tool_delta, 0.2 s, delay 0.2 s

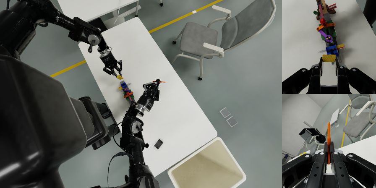R 88 562 201, 50 16 85, 51 74 -44, 6. L -151 711 301, 37 78 -50, -93 27 -26, 28. Camera 846, 0 97 23, 100 0 0

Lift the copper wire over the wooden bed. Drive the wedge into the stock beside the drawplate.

R499489509507507505494 L506505518506508487488
